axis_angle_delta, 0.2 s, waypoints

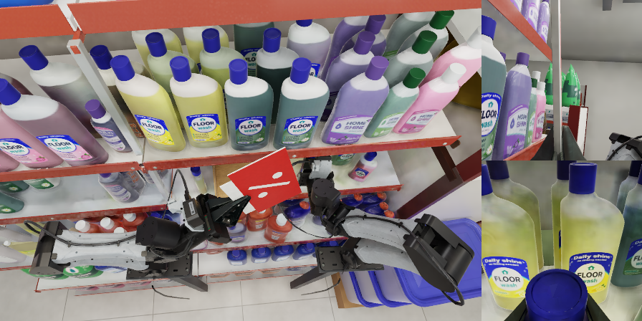R 293 -197 165, 99 -3 -13, -3 -100 2, 30. L 58 35 441, 31 -77 56, -95 -29 13, 3. Camera -136 41 959, 48 -1 -88, -3 -100 -1

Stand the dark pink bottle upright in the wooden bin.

right position: 0.0 0.1 0.0; rotation: 0.30 -0.39 0.87 0.6; gripper: 0.0
left position: 1.3 1.8 3.4; rotation: -0.88 0.47 -0.10 10.2; gripper: 0.0
